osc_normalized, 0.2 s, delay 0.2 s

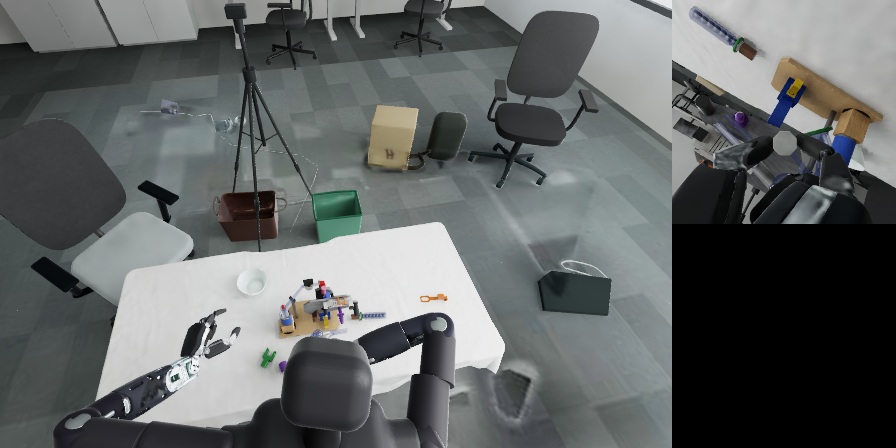R 287 -23 156, 81 -1 -58, -32 83 -46, 20, tips 17 20 127, 21 70 146, 6 38 86, -11 34 83, -29 33 81. L 346 270 245, 72 -58 -39, 69 54 48, 54, tips -35 -2 127, -36 80 145, -11 34 84, 6 36 82, 22 39 80. Camera -67 -34 1186, 63 -3 -78, -5 -100 0

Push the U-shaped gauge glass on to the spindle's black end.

[-0.008, 0.017, 0.008, 0.009, 0.005, 0.023, 1.00, 0.000, 0.000, 0.000, 0.000, 0.000, 0.000, 0.000, 0.000, 0.000, 0.000, 0.000, 0.000, 0.000, 0.000, 0.000, 0.000, 0.000, 0.000, 0.000, 0.000, 0.000, -0.22, 0.000, 0.000, 0.000, 0.000, 0.000, 0.000, 0.000, 0.000, 0.000, 0.000, 0.000, 0.000, 0.000, 0.000, 0.000]
